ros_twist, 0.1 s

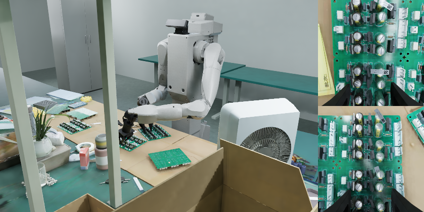R 383 -61 26, 21 46 -87, 92 -40 1, 48. L 610 -70 28, 4 -34 -94, -100 -8 -1, 48. Camera 1692 1201 876, -70 -62 -34, -66 75 0

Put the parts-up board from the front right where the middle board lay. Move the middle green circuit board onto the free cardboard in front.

right_twist: {linear: {x: 0.001, y: 0.009, z: 0.075}, angular: {x: -0.01, y: -0.05, z: -0.03}}
right_gripper: {position: 0.028}
left_twist: {linear: {x: 0.007, y: -0.002, z: 0.061}, angular: {x: 0.00, y: 0.00, z: 0.00}}
left_gripper: {position: 0.028}
